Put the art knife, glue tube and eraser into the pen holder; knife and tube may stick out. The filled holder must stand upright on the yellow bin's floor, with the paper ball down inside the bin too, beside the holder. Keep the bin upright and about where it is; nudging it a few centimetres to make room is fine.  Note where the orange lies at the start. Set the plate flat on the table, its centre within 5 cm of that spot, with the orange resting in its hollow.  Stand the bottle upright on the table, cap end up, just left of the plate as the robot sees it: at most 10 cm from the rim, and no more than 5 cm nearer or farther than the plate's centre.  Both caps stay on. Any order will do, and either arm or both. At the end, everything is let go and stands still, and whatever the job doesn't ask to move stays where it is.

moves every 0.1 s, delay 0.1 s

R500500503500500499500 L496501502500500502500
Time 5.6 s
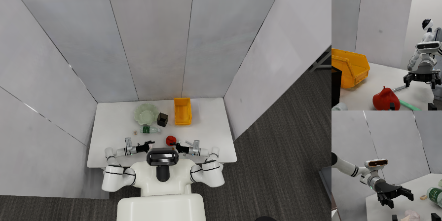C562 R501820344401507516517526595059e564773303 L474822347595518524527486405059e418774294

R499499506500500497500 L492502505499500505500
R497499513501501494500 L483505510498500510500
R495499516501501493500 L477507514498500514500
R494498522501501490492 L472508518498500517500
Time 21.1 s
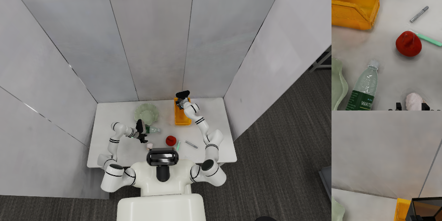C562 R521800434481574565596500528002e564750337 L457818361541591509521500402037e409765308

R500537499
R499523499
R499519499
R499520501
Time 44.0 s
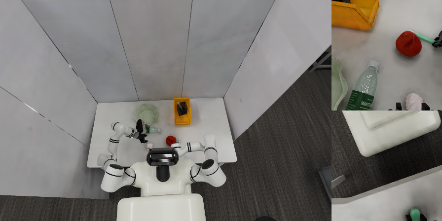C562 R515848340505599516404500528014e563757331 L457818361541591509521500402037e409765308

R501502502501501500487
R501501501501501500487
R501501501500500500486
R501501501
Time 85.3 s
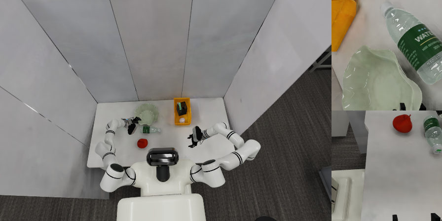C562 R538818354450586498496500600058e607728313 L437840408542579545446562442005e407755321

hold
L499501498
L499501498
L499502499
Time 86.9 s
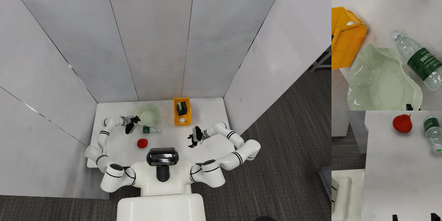C562 R538818354450586498496500600058e607728313 L442819397547580538438560449004e395751314

L524490477501506500497
L521495480500505500497
L521496481500505499497
L525496479501506499497
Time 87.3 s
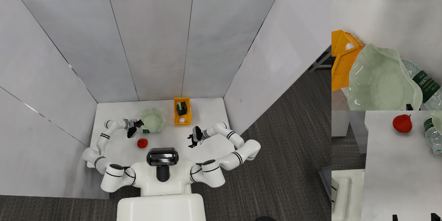C562 R538818354450586498496500600058e607728313 L451817388549581534434559454004e393752310

L525497479501505499497
L526496480501505498497e505510492
L527496479501505498497e506511493
L526496479500505498497
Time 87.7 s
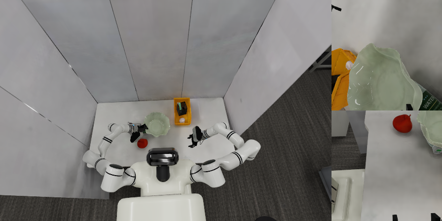C562 R538818354450586498496500600058e607728313 L461817378551580530431559460004e393755307

L526497479500505499497
L527497478501505499497
L527497479501506498497
L526502481500505498497
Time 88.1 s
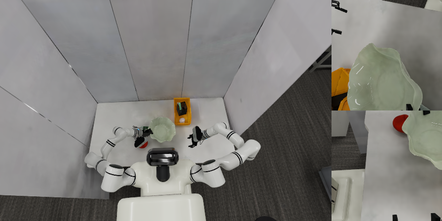C562 R538818354450586498496500600058e607728313 L470817369554580526427560465004e395757305

L528505481500506498497
L526504484501505498497
L525509488501505498497
L526515488501505498497
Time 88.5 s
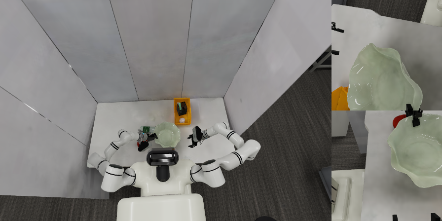C562 R538818354450586498496500600058e607728313 L479822362556580522425560471004e399761304

L524514489500504498497
L520515493500503497497
L516517496501503498497
L514515496
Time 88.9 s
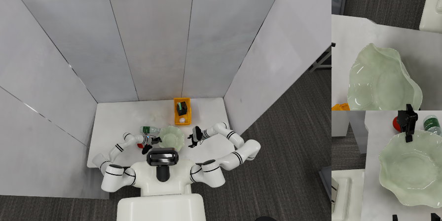C562 R538818354450586498496500600058e607728313 L486831358557580518423560476004e403764303

L512507498500501498497e509507496
L508506500
L505507502
L505506502
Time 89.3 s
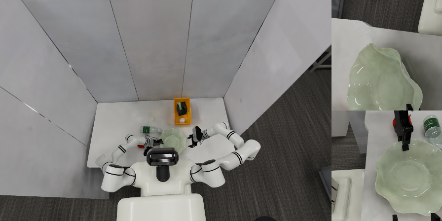C562 R538818354450586498496500600058e607728313 L488836357557580517423560477004e406767302

L505504501
L504503501
L503504501
L502506501
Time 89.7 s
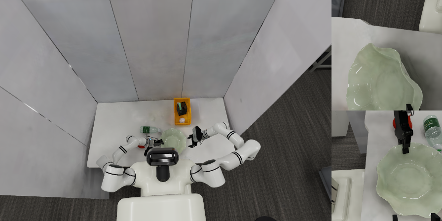C562 R538818354450586498496500600058e607728313 L489838357558579518424561477004e407767301

L502506500
L501504499
L501502499
hold
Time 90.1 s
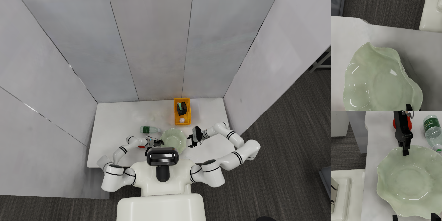C562 R538818354450586498496500600058e607728313 L489839357559579518424561477005e408768301

hold
hold
L500500500500500499532
L499499499500500499532
L501497501500500499523
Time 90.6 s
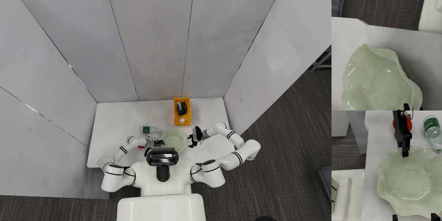C562 R538818354450586498496500600058e607728313 L489840356559579517424561477030e407768301

L501497502501500499506
L501497502
L501497502
L501498502
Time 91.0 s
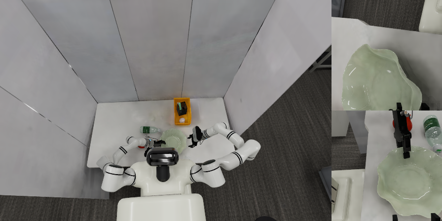C562 R538818354450586498496500600058e607728313 L489840356559579518424561477036e407768300

L501499502
hold
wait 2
R495501501 L497495499
R490501501 L494491498
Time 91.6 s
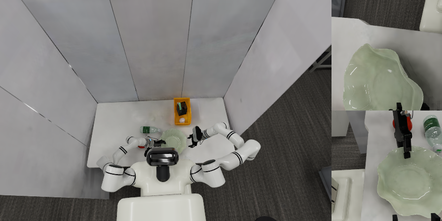C562 R538818354450587499497500600058e606729314 L489838357559578518425562478036e406767300

R476503501500500502500 L487484497
R466505501500500503500 L482479495499499501500
R472503500 L485485497
R472503501501500503500 L485489497498498500500
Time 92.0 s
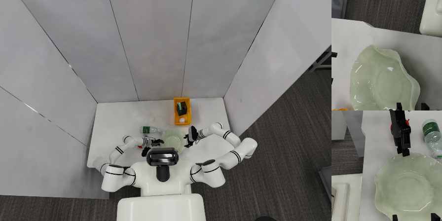C562 R528819354448585499497500600058e604732317 L484831355559579518425562477036e401765299

R467505502501501503500 L483487497496496499500
R461504501501500503500 L482486497496496499500
R461504502501500503500 L482490498494494499500
R462505501501499503500e483520510 L481493499493492498500
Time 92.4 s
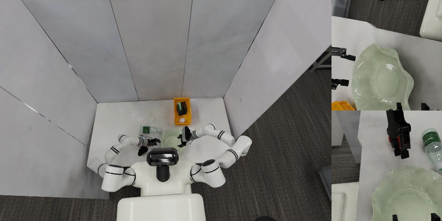C562 R515821356445584501500499600058e599736321 L478826355560578517428562467036e397762297

R462505501501499503500e482521508 L482493500493492498500
R462505501501500504500 L482494499492491498506
R461505501501500504500 L482494500492491497506
R462505500500501503500 L482495500492491498500
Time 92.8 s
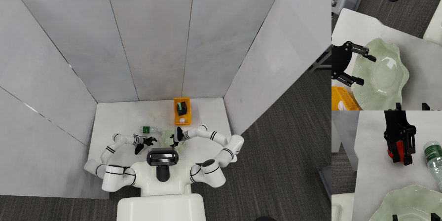C562 R500823356441581502501498600058e591743325 L471823355561578517436560452041e394760295

R462506501501500503500 L481497500492491498500
R463508501501500503500 L481498499492491498500
R463509500500500503500 L481498499492491498500
R463511500501500503500 L482499500492491498505
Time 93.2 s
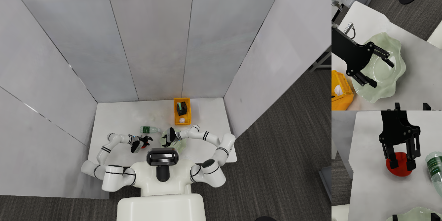C562 R486826357438579504503497600058e582750328 L463821355561577516446556438041e391758293

R464514500501500503500e473521499 L481501500491491498505
R464514499500500503500e471521497 L481501500492491498500
R476507497 L489500499495495499500e500501496
R476508497500500503500 L488500499495495498500
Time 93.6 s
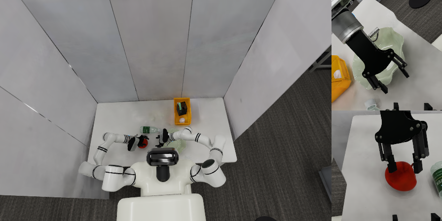C562 R473831357436576505503497600058e572756328 L456821356562577515455551427046e389757292

R472514502501501503500 L485501499493492497500
R467514499 L481501500492491498500
R478507497 L479502500490490498505
R490501496 L475503500488488497505
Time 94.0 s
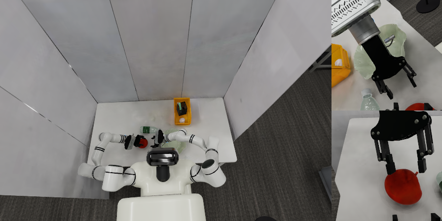C562 R464836358434575506505496600058e565759328 L449821356563576515467543416048e388756292

R499501498 L475507500488487497505
L478511501488487497500
L480515500488487497500
L481517501488487497500
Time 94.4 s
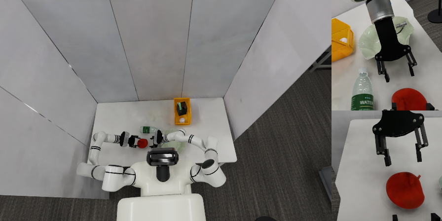C562 R464836358434575506505496600058e564760328 L439826356564576514487528405052e388755293

L490510500493493498500
L493508500494494498505
L491510500492493497505
Re502495504 L489511500492493498500
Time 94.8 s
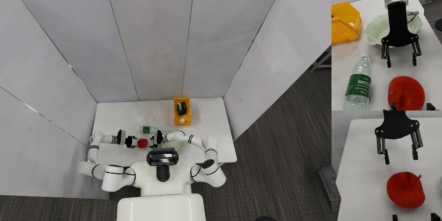C562 R464836358434575506505496600058e564759329 L434831356564575513500517401056e388755295

Re502495505 L496505501496496498500
R501499503 L497504500497496498500
L496505499496496499500
L496505499496497499500
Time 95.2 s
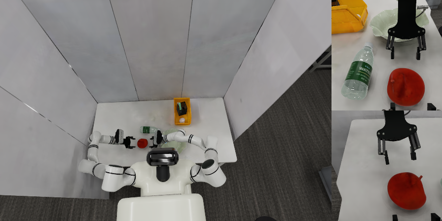C562 R463836358434575506504496600058e564759329 L431834357565575513507511401057e389755297

L497504500497497499500
L497504500497497499500
L497504500497497499500
L497504500497498499500
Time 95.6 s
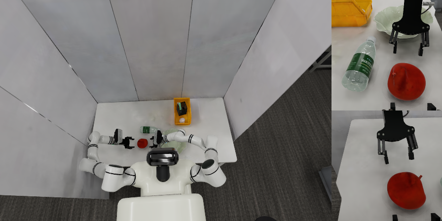C562 R463836358434575506504496600058e564758329 L429835357565575512511507401057e390755299

L498503499498498499500
L501500500
hold
hold
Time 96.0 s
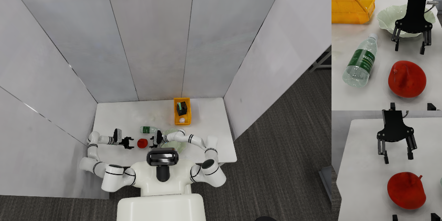C562 R463836358434575506504496600058e564759329 L429836357566574512513505401057e390755300

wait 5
R497505501 L503506500
R493510501 L506511500
R487513498 L510515501
R485513497 L512515501
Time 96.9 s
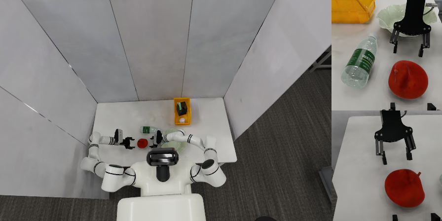C562 R462840359434575507505495600058e561759329 L431840357566574513514505401057e392757301

R487511497 L511514500
R489506498 L507510500
R489503499 L507507500
R490503499 L508505500
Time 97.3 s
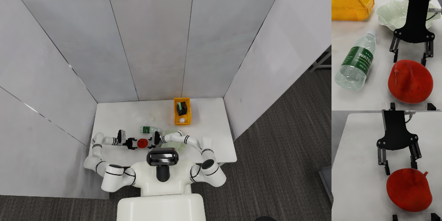C562 R459844359434575506505496600058e556761329 L434844358566574513514505401057e394758302

R490502498 L507504500
R491501499e494496505 L506504500
R492500499e495495506 L504504500
R493500501500500501494 L505502499499501500494
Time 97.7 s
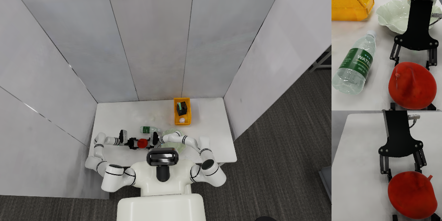C562 R456845358434575506505496600058e553761329 L437845358566574513514505401057e396759302

R494500501500500501494 L505501500499501500494
R493499498500500501490 L505501500500501500492
R494498499500500501493 L502501499500500501494
R496499498e498496504
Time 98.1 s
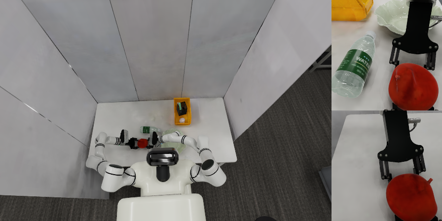C562 R455846359434575507505495600048e551760330 L438845358566574512513504401048e396760303

R496498497e499496504
R497497499
R498498499
R498498499
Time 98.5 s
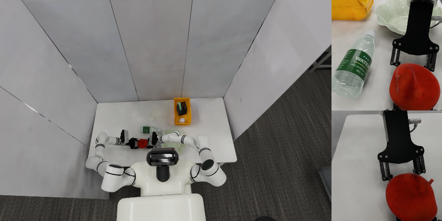C562 R454846359434574507505496600047e551759331 L438845358566575512513504401047e396760302

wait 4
R501495500 L502494500
R502490500 L502489500
R507480500 L506480500
R511473501 L509473499
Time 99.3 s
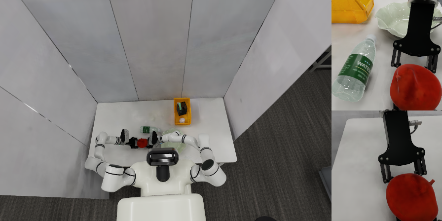C562 R455840358433574506506497600047e555757333 L440841358565575512513504401047e394759300

R522471504 L519470500
R530473503 L526472500
R537482504 L531480501
R538489505 L532487502
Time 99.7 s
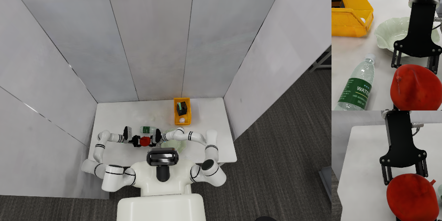C562 R464829359433574506504496600047e567751335 L450829359566575512513504401047e392759297

R532493504 L528492501
R533496504 L529496502
R536498503 L532499502
R535500503 L532498502
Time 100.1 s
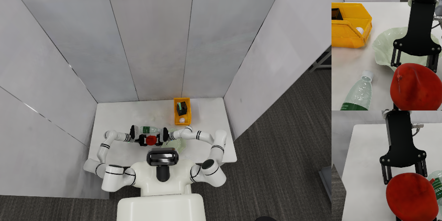C562 R478826359433574506504495600047e578747332 L463827359565575512513504401047e395760298

R535501503 L532499502
R537501502 L533501502
R536502502 L532500502
R535502502e518502481 L532501502e521510507
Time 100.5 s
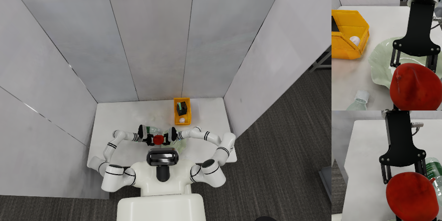C562 R491826360433574506504495600047e588746327 L477826360566574512513504401046e401763301

R536503502e517503479 L534502502e523511508
R535505500 L533501501
R534508500 L532505502
R534511502 L531509502
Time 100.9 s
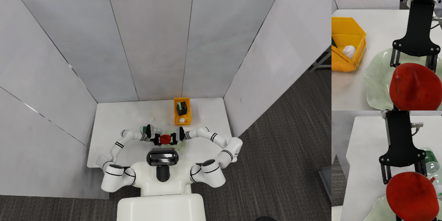C562 R504827361433574506504494600047e594746320 L490828361566575512513504401046e409767305

R529512500 L526509501
R521513500 L519512501
R516515500 L514515501
R512514499 L511514500e505499506
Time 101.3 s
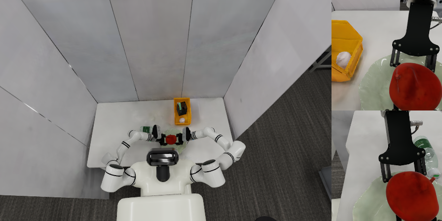C562 R514833362433574507504495600047e595748316 L499832361566574512513504401046e414768307

R508510499 L508511501e501497507
R504509500 L503509502
R502510500 L501509502
R501509499 L501509500
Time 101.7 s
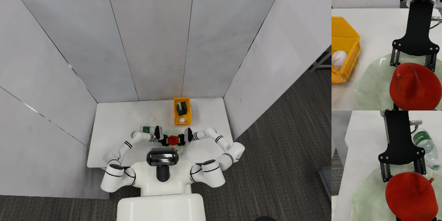C562 R516836362433574507504495600047e594750315 L501836361566574512513505401046e416768308

R501507499 L501508500
R501507499 L500507500e496496505
R501507499 L500507500e495495507
R501507499 L498507502
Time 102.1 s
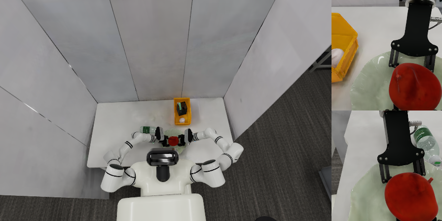C562 R517839362433574507505495600047e593752315 L502839361566574512513504401046e416768309

R501504500 L498505502
R500502500 L499503501
hold
hold
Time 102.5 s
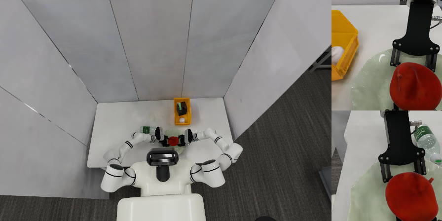C562 R517840362433574506505496600047e593752315 L502840361566574512513504401046e416767310

hold
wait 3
R503501499500500500512 L497500500500500500513
R505500499500500500512 L495500499500500500513
R506500499500500500507 L493500499500500500508
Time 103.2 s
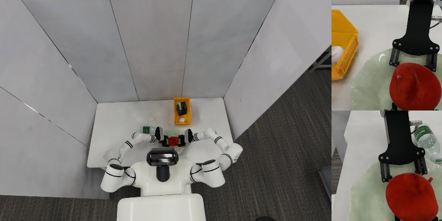C562 R517840362433574506505496600057e593752315 L501840361566574512513505401057e415767310

R508500500 L493500499
R508497500 L494496499
R508493500 L494492499e488493503
R505494500 L495494500e491494504
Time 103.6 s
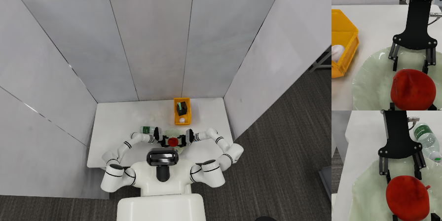C562 R519839361433574506504496600058e594752314 L499838360566574512513504401058e413767309

R503498500 L496499501
hold
hold
hold
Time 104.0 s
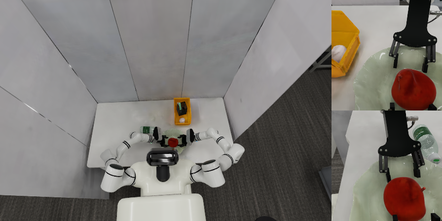C562 R520838362433574506504496600058e594751314 L498838361566574512513505401058e412766310

hold
hold
hold
hold
R503496500 L497495499
